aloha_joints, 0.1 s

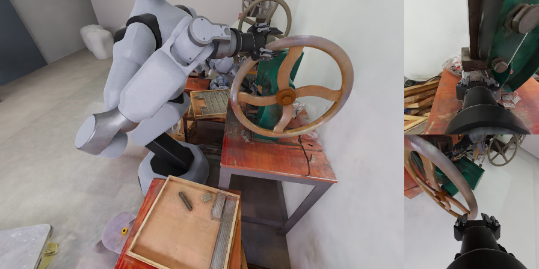R joints -43 33 37 132 -35 27 -42, 467 -119 493, 71 70 -11, -36 49 80, 53. L joints 58 -57 2 -131 -70 41 -73, 468 157 134, 79 2 -62, 4 -100 1, 40. Camera 430 -747 645, -24 70 -68, 94 33 0
[1.012, -0.988, 0.031, -2.282, -1.229, 0.708, -1.266, 0.44, -0.750, 0.574, 0.648, 2.311, -0.603, 0.465, -0.728, 0.59]

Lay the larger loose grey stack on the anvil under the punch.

[0.940, -0.970, 0.084, -2.242, -1.270, 0.667, -1.304, 0.59, -0.707, 0.565, 0.584, 2.300, -0.623, 0.452, -0.712, 0.15]
